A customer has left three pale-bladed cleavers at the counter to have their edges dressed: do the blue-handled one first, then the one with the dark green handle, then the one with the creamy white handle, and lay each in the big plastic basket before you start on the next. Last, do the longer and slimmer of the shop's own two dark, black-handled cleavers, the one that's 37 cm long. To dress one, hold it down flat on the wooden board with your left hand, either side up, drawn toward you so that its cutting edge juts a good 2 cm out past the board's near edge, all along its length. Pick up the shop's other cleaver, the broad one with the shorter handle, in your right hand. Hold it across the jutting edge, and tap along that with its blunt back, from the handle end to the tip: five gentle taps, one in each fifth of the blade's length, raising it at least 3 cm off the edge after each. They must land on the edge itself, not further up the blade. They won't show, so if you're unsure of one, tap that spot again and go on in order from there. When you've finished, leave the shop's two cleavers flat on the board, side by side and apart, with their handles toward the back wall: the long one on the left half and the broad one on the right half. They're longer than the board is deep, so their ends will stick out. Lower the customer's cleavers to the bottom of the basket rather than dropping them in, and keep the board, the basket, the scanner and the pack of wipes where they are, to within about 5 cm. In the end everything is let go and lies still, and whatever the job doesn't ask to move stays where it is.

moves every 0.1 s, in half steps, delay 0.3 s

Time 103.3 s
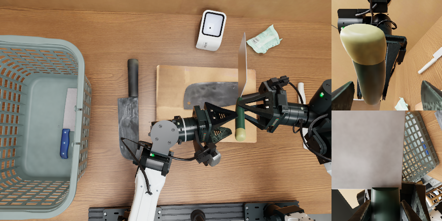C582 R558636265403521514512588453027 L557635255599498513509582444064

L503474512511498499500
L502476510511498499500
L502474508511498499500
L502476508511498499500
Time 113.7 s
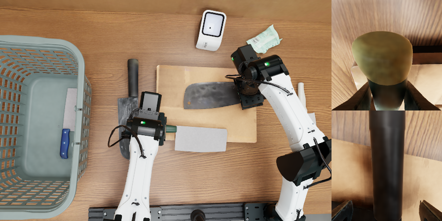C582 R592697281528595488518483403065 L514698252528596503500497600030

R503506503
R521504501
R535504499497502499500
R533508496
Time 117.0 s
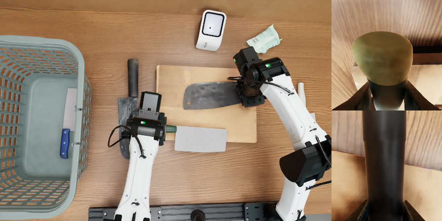C582 R595700281528595487519481403031 L514698252528596503500497600030

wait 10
R504470500
R504440500
R499412521512508508490
R493390556533514518490
R485384591554510545490
R480386600562504566490
R470384598567490577490
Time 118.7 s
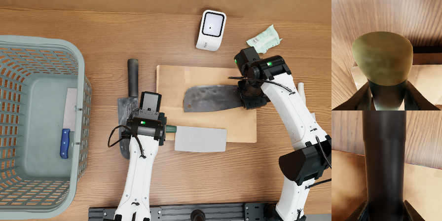C582 R594697279526595482518477404031 L514698252528596503500497600030

R462374579567474579490
R444378559569460574490
R430384544572450570490
R413388516570444565490
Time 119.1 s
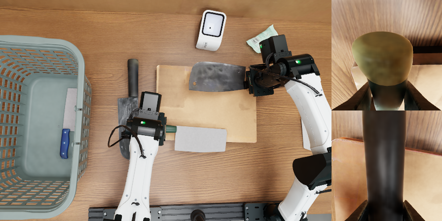C582 R593693294495600507515508401031 L514698252528596503500497600030

R398388499570440560490
R381374476566440557490
R368366462564442556490
R365350452568444552490
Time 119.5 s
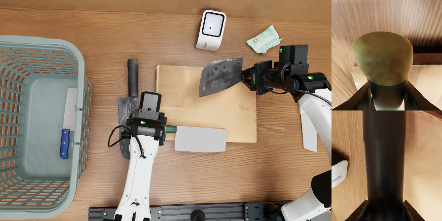C582 R586690300460586532526544414031 L514698252528596503500497600030

R360336446573442548490
R373328444578444541490
R387328447585448536490
R407336446592454528490
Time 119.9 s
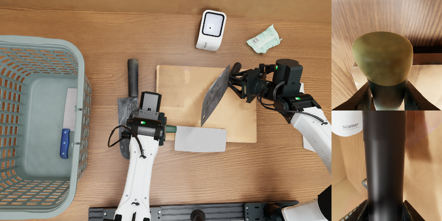C582 R570687295434563539531572438031 L514698252528596503500497600030

R418346441594460522490
R431362442595468515490
R441372444596476513490
R460386457587486508490
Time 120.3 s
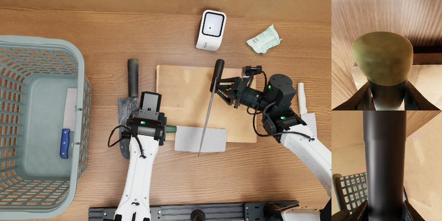C582 R554674287416536541530593479031 L514698252528596503500497600030

R472396469580496507490
R485402487558500506490
R489406501541504507490
R493408508528504509490
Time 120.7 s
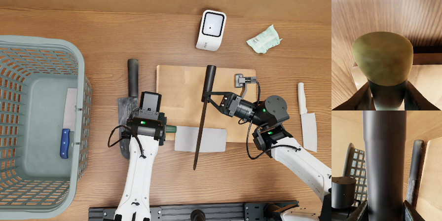C582 R546668278410516540526594522031 L514698252528596503500497600030

R493406510527504510490
R493404508525504511490
R493404508525504511490
R493412508523502511490
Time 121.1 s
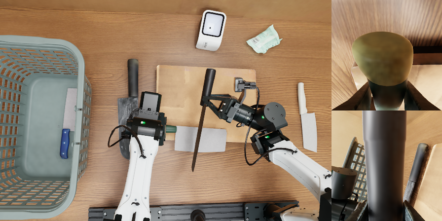C582 R545668276410513541528590533031 L514698252528596503500497600030

R493430510518502509490
R496458511509502505490
R498480505
R499492503
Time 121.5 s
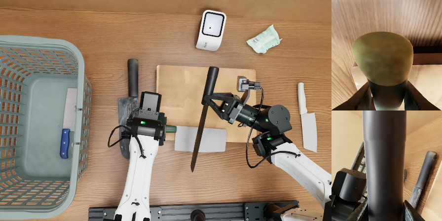C582 R545660276410507542525588540031 L514698252528596503500497600030

hold
hold
hold
hold
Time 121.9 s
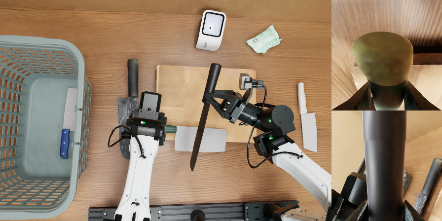C582 R544656277409504542524587543031 L514698252528596503500497600030

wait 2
R483512501502500499490 L501508502
R467526500504500498490 L501518502500498496490
R461534501505500497490 L502530499
R466550507 L501536493
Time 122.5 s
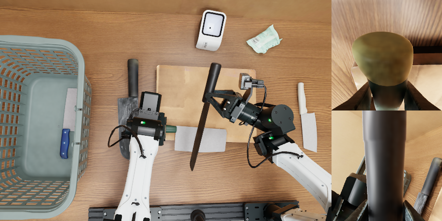C582 R544656277410505543524587542031 L514698252528596503500497600030

R479582512497504495490 L501526493
R489602514497504493490 L497518493
R499620512495504494490 L497518493
R507632506492502493490 L497518493
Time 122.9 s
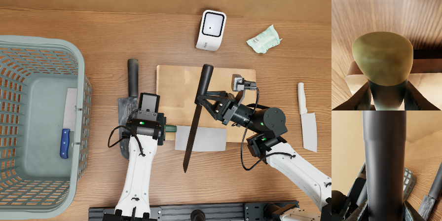C582 R538656276409501541522586547031 L515701253530595504499496600030

R515636500491502491490 L497514493
R523638494489502490490 L497508493
R523610492489502490490 L497508493
R517582490487500491490 L497508493
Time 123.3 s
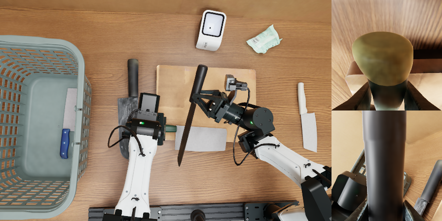C582 R536665278409498542521584549031 L515701253530595504499496600030

R514510491493502490490 L497508493
R507458492493502490490 L497508493
R531418490499502494490 L497508493
R554380493513502500490 L497508493
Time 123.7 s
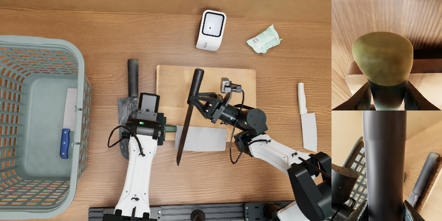C582 R536673278409500542522586546031 L514701253531595504499496600030

R557456495513500500490 L497508493
R554550497 L497508493
R536626492494498492490 L497508493
R525666488482496489490 L497508493
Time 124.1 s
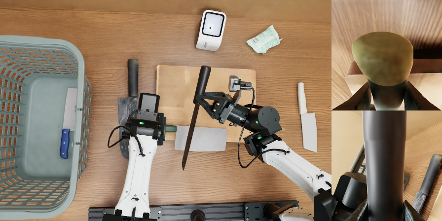C582 R540659277410503543524586545031 L514701253531595504499496600030

R523664487482496489490 L497508493
R526642490485498492490 L497508493
R524602489488498492490 L497508493
R518576487488500492490 L497508493
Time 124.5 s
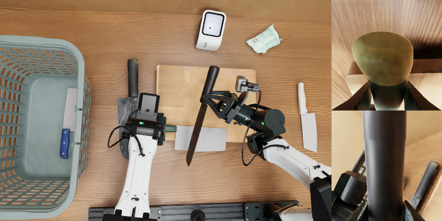C582 R545666278410499543523584549031 L514701253531595504499496600030

R511512486493500490490 L497508493
R508460488493500490490 L497508495
R531420486499500494490 L497508493
R554386488513500500490 L497508493
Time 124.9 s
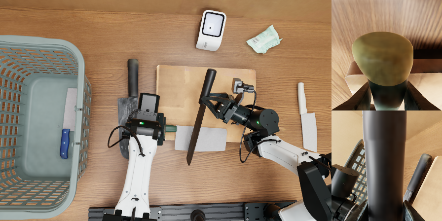C582 R546673278409500542522586546031 L514701253531595504499496600030

R558464493511500499490 L497508493
R553556495 L497508495
R533624491493498494490 L497508495
R523660487483496492490 L497508495
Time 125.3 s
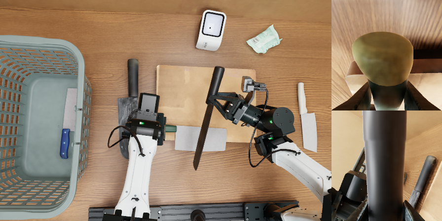C582 R550659277410502543524586545031 L514701253531595504499496600030

R522660485480496490490 L497508493
R526640486483498492490 L497508493
R525598486489500494490 L497508493
R517574485488500492490 L497508493
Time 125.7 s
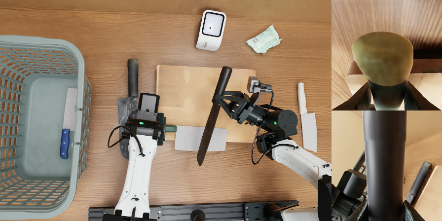C582 R554666278410499543523584550031 L514701253531595504499496600030

R510516484491500491490 L497508495
R507460486493500490490 L497508495
R529418487501500493490 L497508493
R551388492514500498490 L497508493
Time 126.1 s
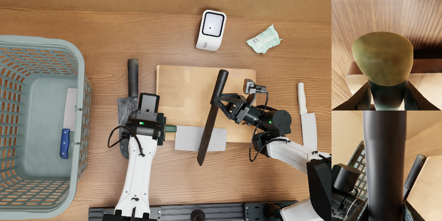C582 R555674278409500542521586546031 L514701253531595504499496600030

R556470498511500499490 L497508493
R550558499 L497508493
R531620495493496494490 L497508493
R521656488481496493490 L497508493
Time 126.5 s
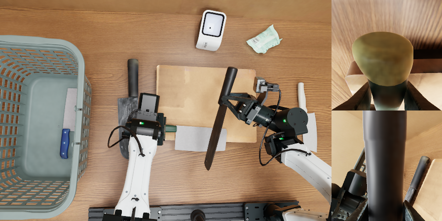C582 R560660277410502543524586545031 L514701253531595504499496600030

R521652484480498494490 L497508493
R526634484484498494490 L497508493
R522600485485500496490 L497508493
R517576483489500494490 L497508495
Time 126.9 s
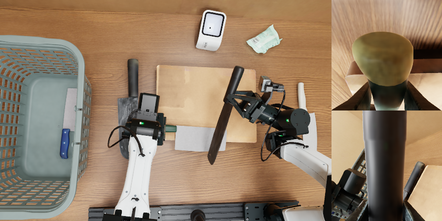C582 R564667278410499543523583550031 L514701253531595504499496600030

R510512484494502492490 L497508493
R504456485496502491490 L497508493
R526418486501502493490 L497508493
R549394491512502497490 L497508493
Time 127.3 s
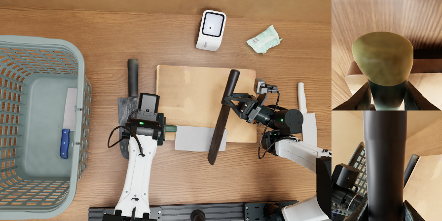C582 R565674278409500542521587545031 L514701253531595504499496600030

R554478497510500498490 L497508493
R548562500 L497508495
R531620495492496497490 L497508493
R521650488480496496490 L497508495
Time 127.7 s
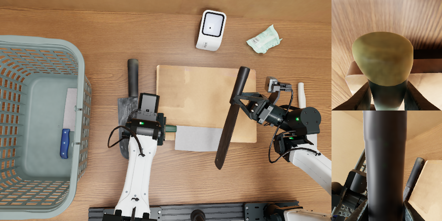C582 R568660277410502544524586545031 L514701253531595504499496600030

R521646484479496497490 L497508493
R522632481483498497490 L497508493
R520600482486498498490 L497508493
R515574480489500496490 L497508495
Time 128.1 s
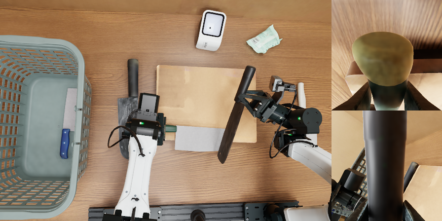C582 R573668279410500543524583550031 L514701253531595504499496600030

R507512481495502494490 L497508495
R503462483497502493490 L497508493
R503432483499502494490 L497508493
R507412486509502496490 L497508495
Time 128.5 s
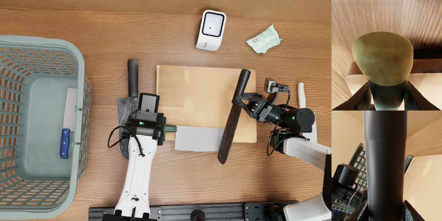C582 R574675279409501541521587545031 L514701253531595504499496600030

R514416483505502497490 L497508493
R520414482 L497508493
R537422456 L497508495
R557434438507500497490 L497508493
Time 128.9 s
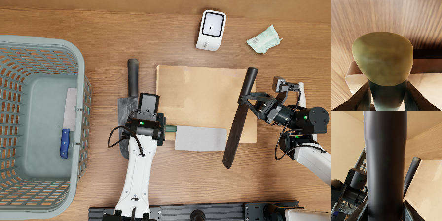C582 R574662277409503542523587544031 L514701253531595504499496600030

R559472428 L497508493
R549514420 L497508495
R526544442491492500490 L497508495
R513550467489494501490 L497508495
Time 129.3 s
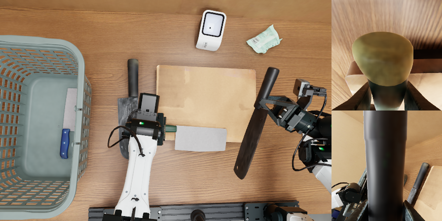C582 R580644271411502545525585546031 L514701253531595504499496600030

R505546487489496501490 L497508493
R507542490489498501490 L497508493
R507540492489498501490 L497508495
R507540492489498501490 L497508493
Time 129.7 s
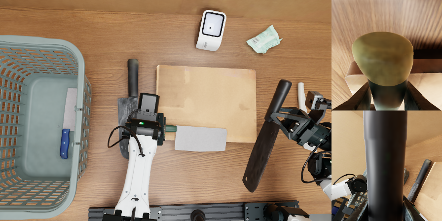C582 R584642263410501543525584549031 L514701253531595504499496600030

R505534496491498500490 L497508493
R502526499493498499490 L497508493
R501520502 L497508495
R502516504 L497508495
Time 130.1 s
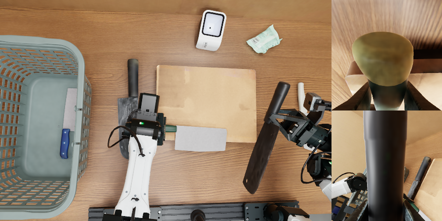C582 R584645262410502543524585547031 L514701253531595504499496600030

R501508502 L497508493
R500504500 L497508493
L497508493
L497508495
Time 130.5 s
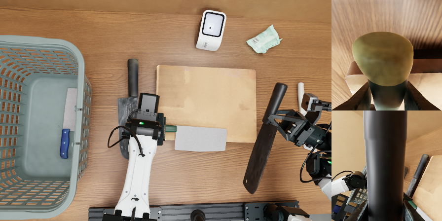C582 R585647262410503542525586546031 L514701253531595504499496600030

L497508495
L497468497497502503490
L496426502497504503490
L500428524500508504490
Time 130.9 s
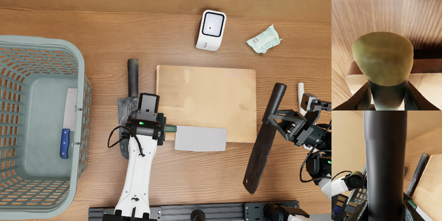C582 R585648262410504542525586545031 L514701253531595504499496600030

L509438571515512500490
L516462605514522498490
L519484612505532497490
L518492611505534496490
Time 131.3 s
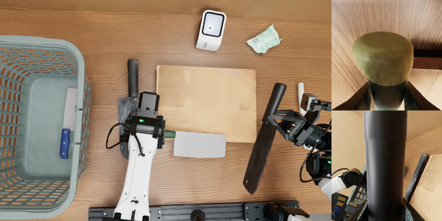C582 R585648262410504542525586545031 L513696250528596496500504600030

L518484600509530496490
L512484565511522495490
L509490538513514494490
L507492519511508495490
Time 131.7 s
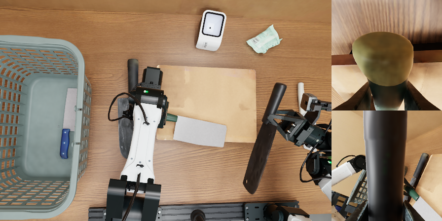C582 R585648262409504542525586545031 L515698264527596490513507599030

L504494514509504496490
L503502505505502497490
L500508500
hold
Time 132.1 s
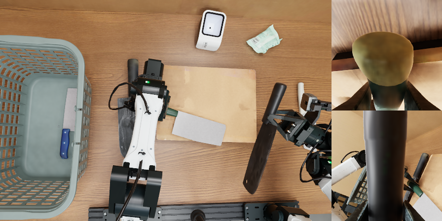C582 R585648262409504542525586544031 L516700269527596490520505598030

L496500502
L496500502503500501525
L496500502503500501525
L496500502501502502521
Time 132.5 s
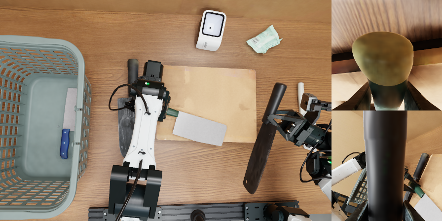C582 R585648262409504542525586544031 L516701269529595491520503598030

L495500504
L495500504
L495500504
L495500504
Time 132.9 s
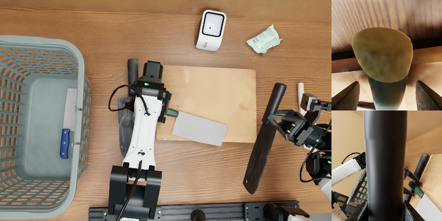C582 R585648262409504542525586544031 L517701268530595491520503598054

L497490503502500510500
L497482503506500517500
L497482508515502546500
L497484508521504574500
L496484506525502588500
